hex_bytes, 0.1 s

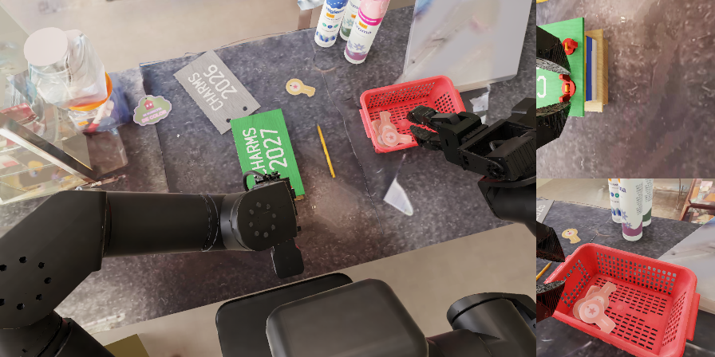R 301 787 331, -35 77 54, 42 64 -64, 24. L -7 841 189, -8 96 28, -97 0 -25, 33. Camera 931, 0 97 26, 100 0 0

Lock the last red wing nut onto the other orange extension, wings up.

800800800800800800BF4800800800800800800C29
